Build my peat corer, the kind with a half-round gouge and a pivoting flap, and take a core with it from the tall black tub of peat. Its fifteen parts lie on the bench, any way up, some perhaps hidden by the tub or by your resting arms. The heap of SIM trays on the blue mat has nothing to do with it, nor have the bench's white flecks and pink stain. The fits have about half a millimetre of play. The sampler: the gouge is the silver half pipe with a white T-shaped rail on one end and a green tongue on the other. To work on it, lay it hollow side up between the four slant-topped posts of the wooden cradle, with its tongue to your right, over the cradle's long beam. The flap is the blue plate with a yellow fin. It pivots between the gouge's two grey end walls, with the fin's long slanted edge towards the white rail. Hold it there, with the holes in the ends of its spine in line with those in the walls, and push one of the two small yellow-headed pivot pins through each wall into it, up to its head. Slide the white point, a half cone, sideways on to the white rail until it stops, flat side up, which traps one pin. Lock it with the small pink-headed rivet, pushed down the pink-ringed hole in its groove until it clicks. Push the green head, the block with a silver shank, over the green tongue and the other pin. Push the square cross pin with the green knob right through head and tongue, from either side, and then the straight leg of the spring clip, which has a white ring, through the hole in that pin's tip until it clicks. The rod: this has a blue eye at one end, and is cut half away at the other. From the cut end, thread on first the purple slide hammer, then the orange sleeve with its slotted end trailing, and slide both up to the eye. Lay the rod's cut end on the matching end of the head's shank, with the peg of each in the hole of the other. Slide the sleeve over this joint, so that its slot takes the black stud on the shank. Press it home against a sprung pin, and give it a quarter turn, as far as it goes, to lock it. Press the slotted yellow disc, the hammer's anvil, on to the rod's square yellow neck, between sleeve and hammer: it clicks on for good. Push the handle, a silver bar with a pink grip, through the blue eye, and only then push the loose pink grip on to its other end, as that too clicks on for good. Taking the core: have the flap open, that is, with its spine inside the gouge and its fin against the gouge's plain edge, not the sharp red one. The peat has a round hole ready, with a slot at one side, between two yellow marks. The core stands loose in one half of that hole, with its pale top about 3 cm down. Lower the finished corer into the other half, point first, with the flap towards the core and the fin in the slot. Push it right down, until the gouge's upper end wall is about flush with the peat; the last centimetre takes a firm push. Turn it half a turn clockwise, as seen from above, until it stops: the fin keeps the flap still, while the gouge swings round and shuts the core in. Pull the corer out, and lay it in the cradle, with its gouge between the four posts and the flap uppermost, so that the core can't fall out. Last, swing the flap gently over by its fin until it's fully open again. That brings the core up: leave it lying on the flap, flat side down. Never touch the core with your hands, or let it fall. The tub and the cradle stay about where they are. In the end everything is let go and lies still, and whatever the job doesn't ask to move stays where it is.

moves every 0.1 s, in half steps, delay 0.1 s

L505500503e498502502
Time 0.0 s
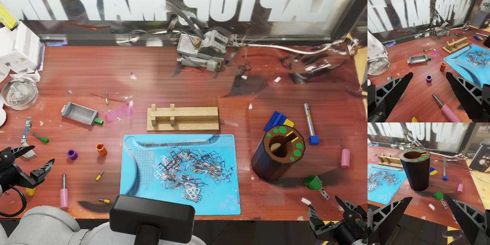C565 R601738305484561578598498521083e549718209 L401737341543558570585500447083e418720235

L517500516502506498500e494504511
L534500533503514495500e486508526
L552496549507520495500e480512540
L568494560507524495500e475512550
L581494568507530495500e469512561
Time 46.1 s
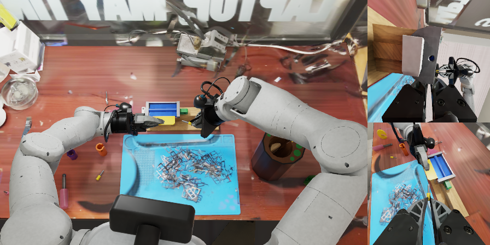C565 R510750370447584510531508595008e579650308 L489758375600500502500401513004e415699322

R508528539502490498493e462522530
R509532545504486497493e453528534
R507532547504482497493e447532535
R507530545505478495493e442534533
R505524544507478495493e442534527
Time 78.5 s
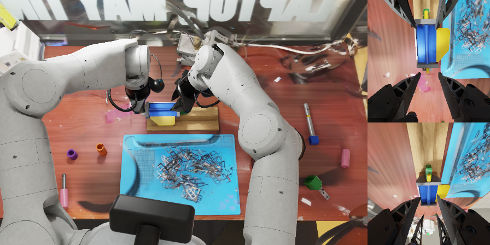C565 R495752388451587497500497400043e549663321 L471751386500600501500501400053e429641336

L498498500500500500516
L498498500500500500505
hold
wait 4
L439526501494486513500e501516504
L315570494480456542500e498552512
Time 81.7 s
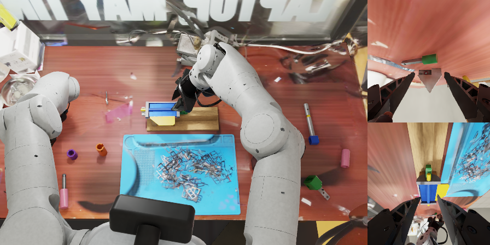C565 R495751387450587497500497400044e550662320 L370778358445571456563502423074e418672335

L495506491
hold
hold
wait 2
L500500498500498500460
L500500498500498500460
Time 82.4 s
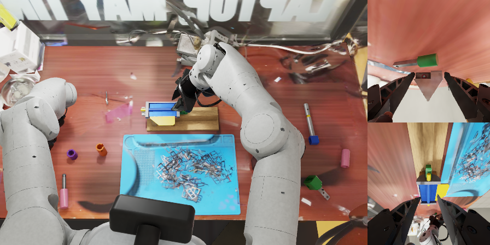C565 R495751387450587497500497400044e550662320 L370779357445571456564502423068e417673334

L500500500500500500460
L500500500500500500460
L500500500500500500460
L500500500500500500460
L500454500
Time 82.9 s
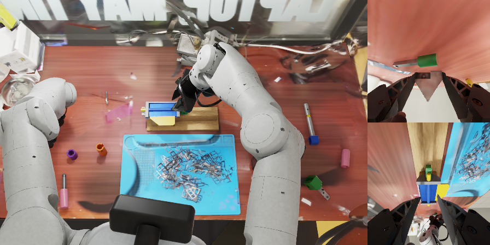C565 R495751387450587497500497400044e550662320 L370779357445571456564502423059e416671334

L500410500
L500430510
L502474510
L498496502
hold
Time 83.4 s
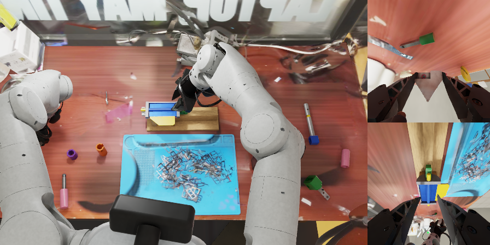C565 R495751387450587497500497400044e550662320 L370768357446571456564501423059e413661334

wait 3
L505500503503498493490e493494497
L518506513508496476490e474480490
L539508530522492456490e450466475
L561502555535488440490e429454462
L579482581544488430490e421454450
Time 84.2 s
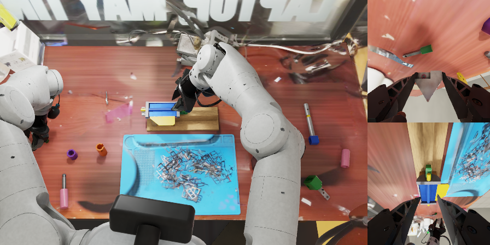C565 R495751387450587497500497400044e550662320 L378770363471589465566493425059e405656329

L588460600552490429490e422460441
L585440606555490435490e430468440
L569432592547492448490e445478448
L542448560532494469490e466488465
L518476526514496488490e485494484
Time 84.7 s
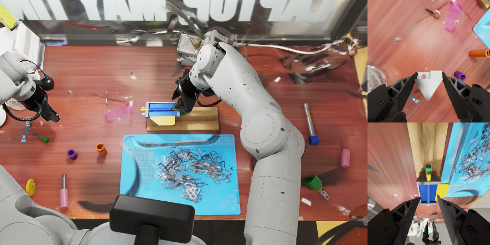C565 R495751387450587497500497400044e550662320 L396758385520598504566490426059e391649318

L505494505
hold
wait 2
L509506503502500498490e500502502
L524522508511502490490e498508500
L541542516522500482490e493516497
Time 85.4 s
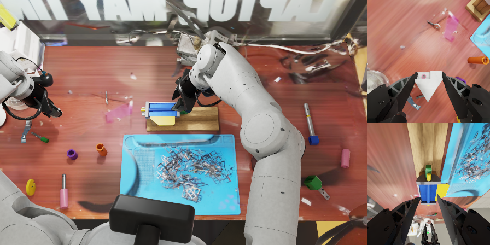C565 R495751387450587497500497400044e550662320 L399758388525596510565491425059e389649316

L547554517529492477490e491522493
L546554519532484475490e489526492
L533546519534474474490e486526490
L515536518533466477490e488524488
L496528511527462482490e488522490
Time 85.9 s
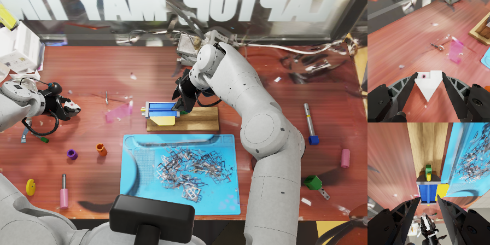C565 R495751387450587497500497400044e550662320 L409768397539579547577500436059e387654315

L485518506521466489490e491516491
L485514496511480494490e495510495
L493508495504492497490e498506498
L497506496
hold
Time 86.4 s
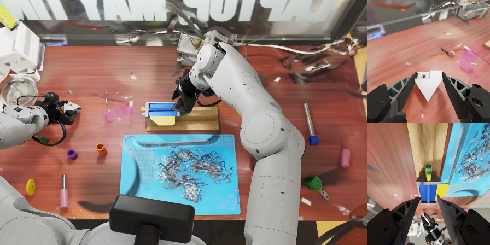C565 R495751387450587497500497400044e550662320 L407770398534571561587501450059e385657314

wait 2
L500504500
L500506500
L500508500
L502508500
L502508500
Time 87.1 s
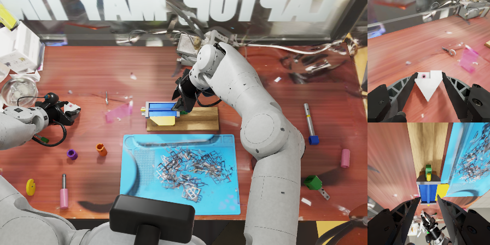C565 R495751387450587497500497400044e550662320 L406772398534571561587501451059e386658314

L502506500
L502506500
L502508502
L502508502
L502506500
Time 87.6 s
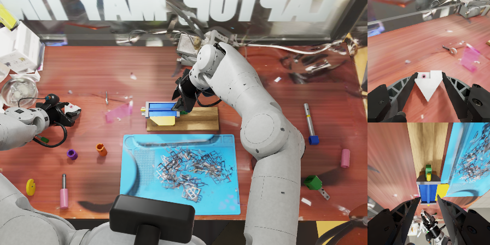C565 R495751387450587497500497400044e550662320 L406773398534571561587501451059e386659315

hold
hold
hold
hold
L502500500500500500514
L502500500500500500510
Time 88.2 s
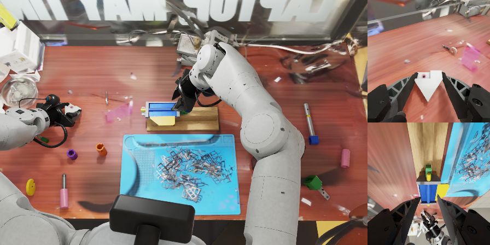C565 R495751387450587497500497400044e550662320 L406774398534571561587501450060e387659315

L500500500500500500507
hold
hold
hold
L494482489
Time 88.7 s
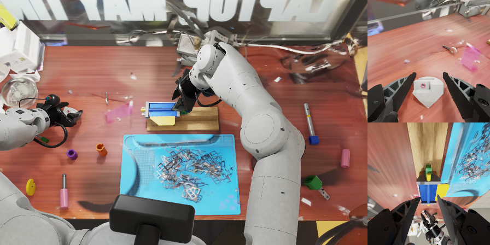C565 R495751387450587497500497400044e550662320 L406774398534571561587501450068e385658314

L489464479
L480454477
L482452478
L488468490
L496484503
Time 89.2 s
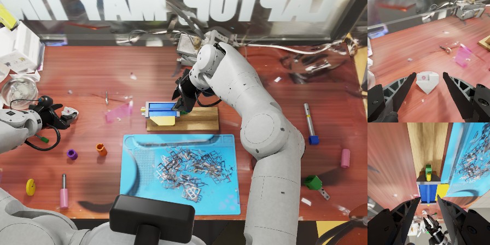C565 R495751387450587497500497400044e550662320 L403765392534572561587501450068e381654307

hold
hold
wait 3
L497502482494500503500e494496489
L498504450483502507500e483486466
L504500447483502507500e480486461
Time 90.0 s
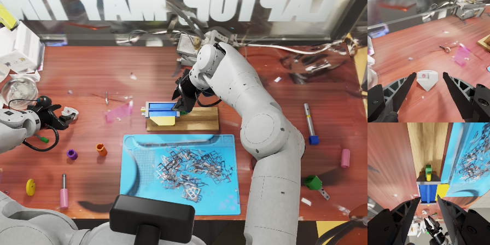C565 R495751387450587497500497400044e550662320 L403767386532577555586500449068e379652304

L505490481e488494478
L504490501
hold
hold
hold
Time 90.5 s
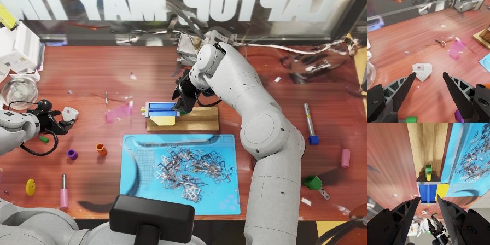C565 R495751387450587497500497400044e550662320 L404765384532578553586500449068e377652301

hold
L501504504e500504502
L506512511e504514510
L509522519502500500500e504524516
L513532518e507534517
L512538514e506538515
L509538509498498500500e506534511
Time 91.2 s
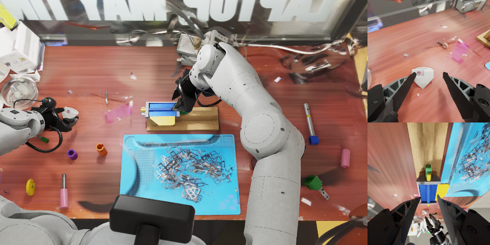C565 R495751387450587497500497400044e550662320 L406769389532577555586500449068e378656303

L504530501e503524508
L501516496e503510504
L500506498
hold
hold
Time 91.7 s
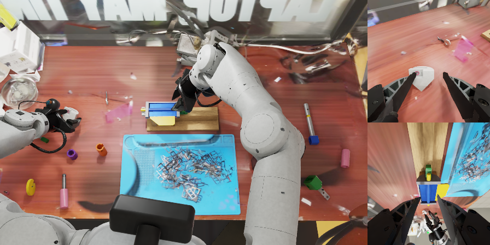C565 R495751387450587497500497400044e550662320 L406773390531578555587500450068e378660304

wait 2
L502500500500500500460
L502500500500500500460
L502500500500500500460
L500500500500500500465
L500500500500500500477
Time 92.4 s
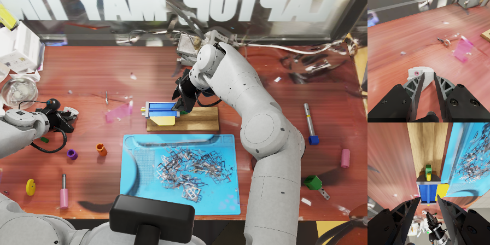C565 R495751387450587497500497400044e550662320 L407773390531578555587500450024e378660303

L500500500500500500477
L500500500500500500477
L500454500
L500410500
L500422514506498497490
L502464516507498495490
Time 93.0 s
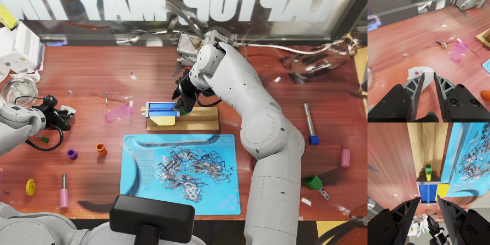C565 R495751387450587497500497400044e550662320 L407762389531578554587500450024e375658297

L500494502
hold
hold
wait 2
R524508500502500498500e510496498
R567524500505500493500e529494493
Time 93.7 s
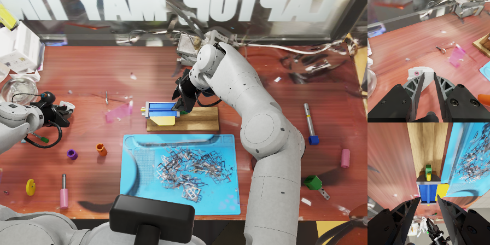C565 R496751387450587497501497400044e551662320 L407762389532577555587500450024e374658295

R581528500505500491500e535494492
R544516497e519498495
R508504499
hold
hold
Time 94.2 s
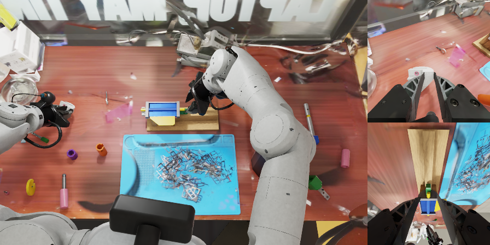C565 R506755387454589499501499400044e555662319 L407762389532577555587500450024e374658295

hold
R498510500503500504500e504506499
R494526499503500508500e506520497
R495532495501502506500e506524497
R498518498e502514500
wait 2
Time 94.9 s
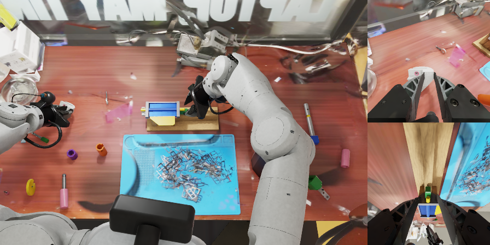C565 R505759387451587500500501400044e555666319 L407762389532577555587500450024e374658295

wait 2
R496510503e494508501
R484528502e482522503
R478534499e476526504
R487520496e488514502
R500506500
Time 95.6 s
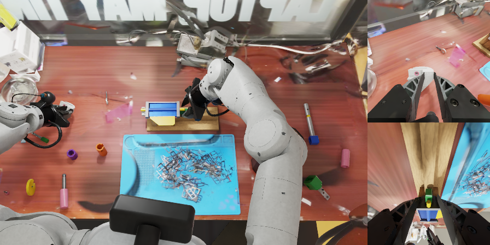C565 R502764387450587501500501400044e553669319 L407762389532577555587500450024e374658295

hold
hold
hold
R500500498500498500460
R500500498500498500460
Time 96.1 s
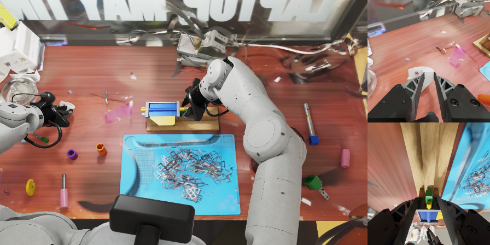C565 R503764387450587501500501400036e553669319 L407762389532577555587500450024e374658295

R500500500500500500472
R498500500500500500487
R498500500500500500487
R498500500500500500487
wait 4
L518498501498508502490e504496512
L570494497491526507490e518484536
L630488488484548515490e535470565
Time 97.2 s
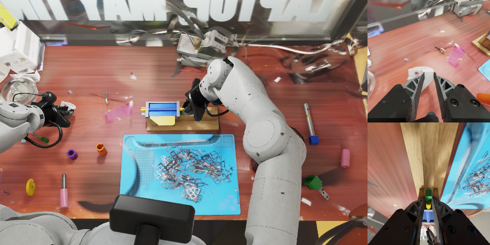C565 R503764387450587501500501400014e553669319 L412762388533580549583500444024e377656299

L668480472479566523490e554458587
L669480451478574530490e569450594
L647480441479572536490e581448589
L612484438482564537490e583452576
L581484449489550530490e571462556
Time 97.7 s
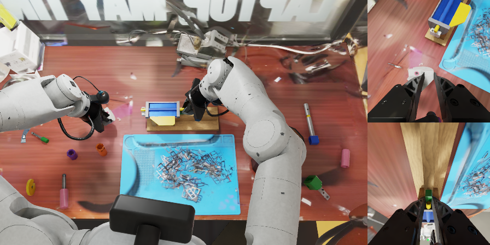C565 R503764387450587501500501400014e553669319 L448758375527596511537501407024e390647317

L544490469495530521490e548476533
L518496487497512509490e520490513
L506498497
L500500500
L500502500
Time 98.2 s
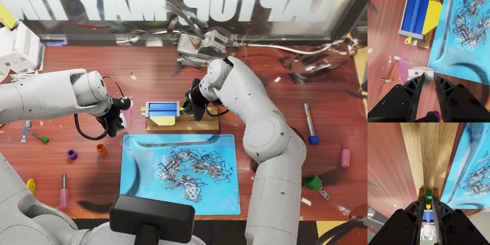C565 R503764387450587501500501400014e553669319 L454757371519598506524501403024e400642324

hold
L506502501501504504490e511500508
L526506500498514512490e539498526
L552510498497526521490e572500545
L573514491498532525490e591504551
L576514484497528523490e588508545
L556512485496520513490e563508529
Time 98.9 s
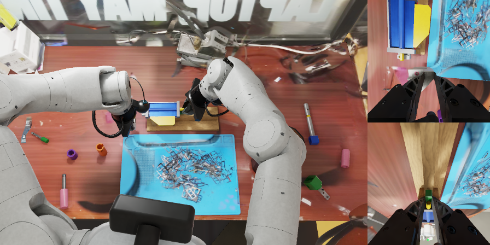C565 R503764387450587501500501400014e553669319 L466759370503600502505502400024e411643331

L525508492499508504490e528504512
L504504499
hold
hold
hold
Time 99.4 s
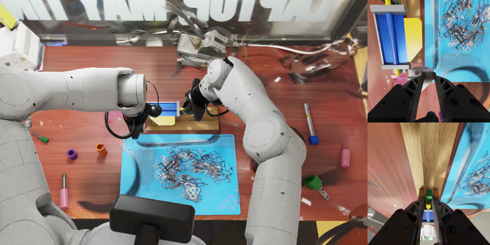C565 R503764387450587501500501400014e553669319 L469759369501600501501501400024e418643333

L502500502e504502501
L505500509498502500490e509506505
L508498513e511508504
L505500509e507504503
hold
hold
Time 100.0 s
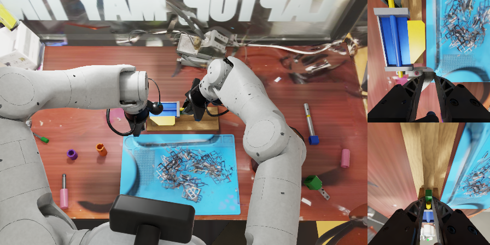C565 R503764387450587501500501400014e553669319 L470759371501600500501500400024e419644334

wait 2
L500500502
L499500506
L499500506
L499500506
L501500506
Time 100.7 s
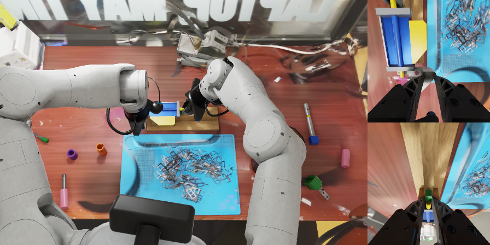C565 R503764387450587501500501400014e553669319 L470759372501600500501500400024e419644334

L499500506
L499502508e514494502
L499502508e515494504
L500500500
hold
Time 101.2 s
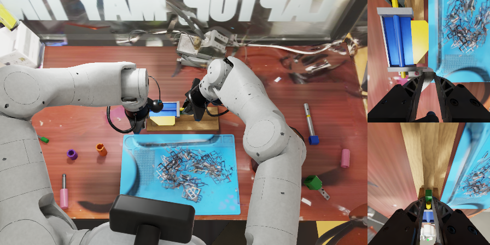C565 R503764387450587501500501400014e553669319 L470760373501600500501500400024e421643335

hold
hold
L498498502
L499496506498500498490
L497494509
L497496507
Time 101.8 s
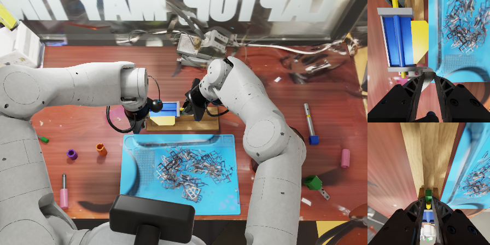C565 R503764387450587501500501400014e553669319 L470759373502600499501499400024e421643335

L499498506
L499500508
L500500510
L500498510
L500498510
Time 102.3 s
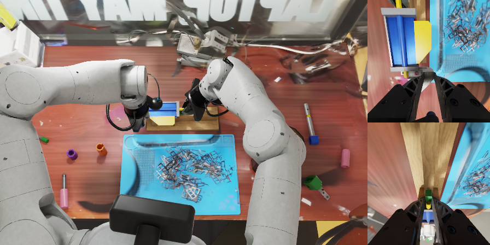C565 R502764387450587501500501400014e552669319 L470759374502600499501499400024e422643335

L500498512
L500498512
L500498510
L500500510
L500500510
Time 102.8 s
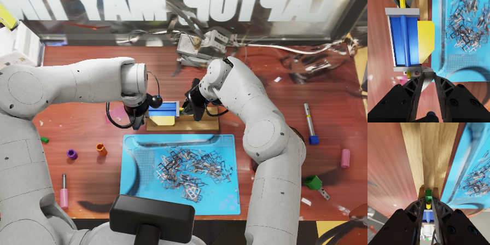C565 R502764387450587501500501400014e552669319 L470759376502600499501499400024e423644335

L500498510
L499498508
L500500510
L500500512
L500500512
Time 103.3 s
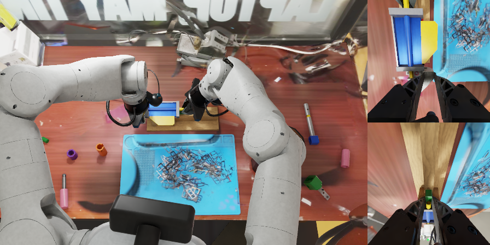C565 R502764387450587501500501400014e552669319 L470759377502600498501498400024e424644335

L500498514
L500498516
L500498516
L499498518
L499498518
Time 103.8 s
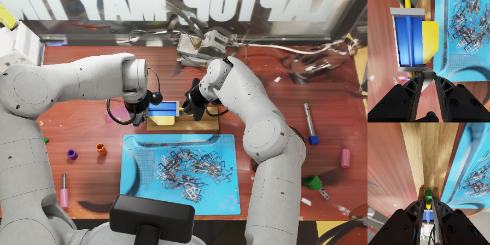C565 R502764387450587501500501400014e552669319 L470759378502600497501497400024e424644336

L500498516
L500498514
L500498512
L500498510
L501498506
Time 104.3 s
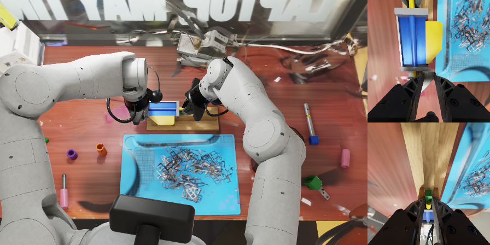C565 R502764387450587501500501400014e552669319 L470759380502600499501499400024e425644336

L501498504
hold
L500498502502500502514
L500498502502500502505
hold
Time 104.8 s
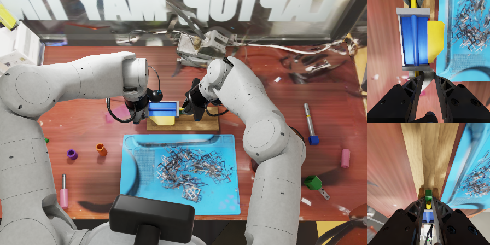C565 R503764387450587501500501400014e552669319 L470758381501600500501500400032e425644336

L499502496
L499502496
hold
hold
L500500498514500500500
L500498498530500499500
